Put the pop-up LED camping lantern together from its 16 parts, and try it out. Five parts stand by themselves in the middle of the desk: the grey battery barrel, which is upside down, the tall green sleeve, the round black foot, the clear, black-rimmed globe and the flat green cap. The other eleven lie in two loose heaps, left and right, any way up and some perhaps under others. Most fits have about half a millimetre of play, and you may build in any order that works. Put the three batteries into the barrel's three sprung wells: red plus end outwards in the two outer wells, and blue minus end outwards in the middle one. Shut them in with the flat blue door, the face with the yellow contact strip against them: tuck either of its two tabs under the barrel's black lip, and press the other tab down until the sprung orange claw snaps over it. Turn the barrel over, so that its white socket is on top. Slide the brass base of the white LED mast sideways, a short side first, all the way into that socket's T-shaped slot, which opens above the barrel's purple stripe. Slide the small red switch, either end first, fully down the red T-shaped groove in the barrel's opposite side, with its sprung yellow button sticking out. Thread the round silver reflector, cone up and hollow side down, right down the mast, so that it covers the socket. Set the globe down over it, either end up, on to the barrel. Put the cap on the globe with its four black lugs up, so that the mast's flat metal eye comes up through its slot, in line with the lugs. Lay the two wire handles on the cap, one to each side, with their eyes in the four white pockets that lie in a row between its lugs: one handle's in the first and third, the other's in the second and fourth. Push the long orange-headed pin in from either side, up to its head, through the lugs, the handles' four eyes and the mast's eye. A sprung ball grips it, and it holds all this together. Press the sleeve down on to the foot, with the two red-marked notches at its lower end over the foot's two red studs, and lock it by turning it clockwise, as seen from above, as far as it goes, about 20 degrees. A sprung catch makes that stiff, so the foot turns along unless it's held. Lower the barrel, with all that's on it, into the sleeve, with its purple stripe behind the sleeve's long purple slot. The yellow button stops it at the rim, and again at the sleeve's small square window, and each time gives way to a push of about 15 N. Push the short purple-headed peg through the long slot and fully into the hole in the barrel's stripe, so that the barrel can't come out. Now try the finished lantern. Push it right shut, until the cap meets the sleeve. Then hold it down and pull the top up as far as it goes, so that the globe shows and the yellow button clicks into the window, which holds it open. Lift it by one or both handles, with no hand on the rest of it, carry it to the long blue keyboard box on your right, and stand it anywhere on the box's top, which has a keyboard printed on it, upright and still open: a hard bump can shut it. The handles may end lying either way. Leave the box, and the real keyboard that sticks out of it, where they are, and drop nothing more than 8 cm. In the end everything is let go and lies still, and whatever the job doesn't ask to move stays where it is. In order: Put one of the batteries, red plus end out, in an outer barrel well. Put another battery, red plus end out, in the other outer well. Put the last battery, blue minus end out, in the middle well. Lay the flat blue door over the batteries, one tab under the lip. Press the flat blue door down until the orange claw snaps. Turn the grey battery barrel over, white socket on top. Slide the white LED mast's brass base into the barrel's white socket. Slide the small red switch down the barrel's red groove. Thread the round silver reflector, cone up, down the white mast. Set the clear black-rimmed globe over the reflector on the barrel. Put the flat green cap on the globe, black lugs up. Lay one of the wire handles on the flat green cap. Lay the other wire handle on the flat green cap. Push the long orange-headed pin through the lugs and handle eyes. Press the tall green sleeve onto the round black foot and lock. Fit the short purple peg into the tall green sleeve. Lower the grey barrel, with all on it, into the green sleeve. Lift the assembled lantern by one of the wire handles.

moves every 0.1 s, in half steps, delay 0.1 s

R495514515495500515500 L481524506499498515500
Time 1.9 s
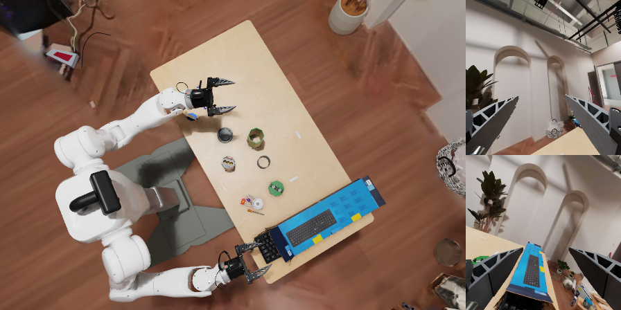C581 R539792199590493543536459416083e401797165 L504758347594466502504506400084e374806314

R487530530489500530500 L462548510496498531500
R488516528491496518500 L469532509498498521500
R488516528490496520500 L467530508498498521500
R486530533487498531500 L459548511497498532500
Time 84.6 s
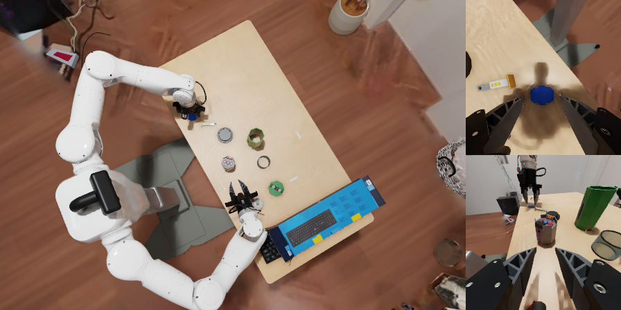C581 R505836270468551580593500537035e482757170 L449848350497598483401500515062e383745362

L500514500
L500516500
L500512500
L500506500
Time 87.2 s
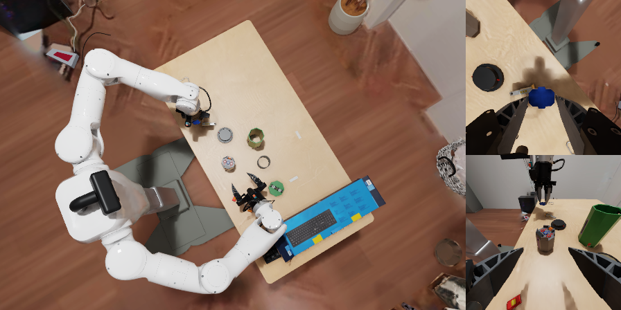C581 R510825273448550569580499560082e488757185 L458833340498600492402500517046e387740361

L530476466505504498490
L537476458507502499490
L547470443506504496490
L532480462
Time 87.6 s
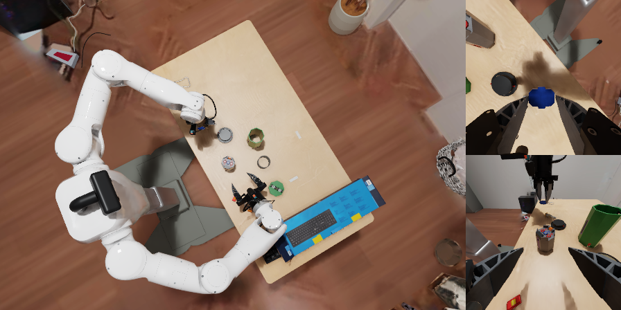C581 R510825273448550569580499560082e488757185 L465828332499600497402500519046e395739360

L530484462503502499490
L538484454504502500490
L549478442505504498490
L531484464
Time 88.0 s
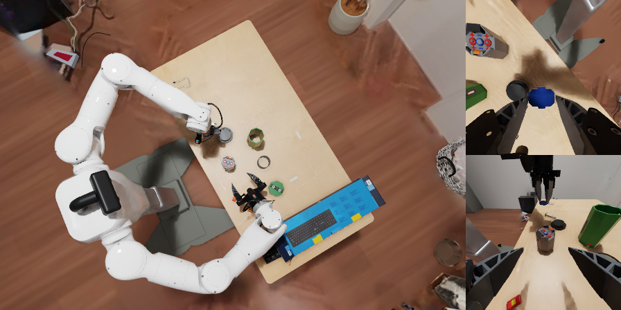C581 R510825273448550569580499560082e488757185 L472825323500600500402500521046e404738356

L531486464504502497490
L540488455505500498490e555478470
L550484440507504499490e568476458
L531488469507502499490
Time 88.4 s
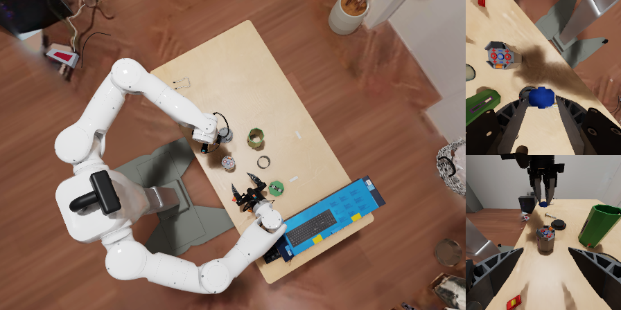C581 R510825273448550569580499561082e488757185 L478823316501600502402500521046e412736352

L530494466505502498490
Re504490504 L540496455507502499490
Re504488504 L548498439508504497490
L530498463505502498490e539484462
